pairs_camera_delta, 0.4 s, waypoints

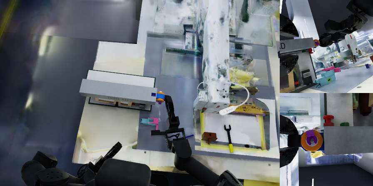R 156 36 1300, -14 -92 36, 3 -37 -93, 26. L -113 286 1283, 70 -70 11, -12 3 99, 40. Camera 1441, 1 -37 -93

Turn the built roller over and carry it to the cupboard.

R: position x=-23 y=-2 z=+1 rotation rx=+0.0 ry=-0.2 rz=+0.0 grip=-26 | L: position x=+0 y=+0 z=+0 grip=+1
